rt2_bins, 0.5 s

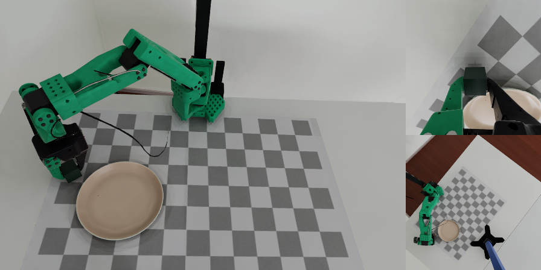R 167 -209 26, 0 1 -100, -61 79 1, 24. Camera 415 -10 469, -61 4 -79, -3 100 7

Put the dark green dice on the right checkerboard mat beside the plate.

0 129 126 119 125 126 127 255
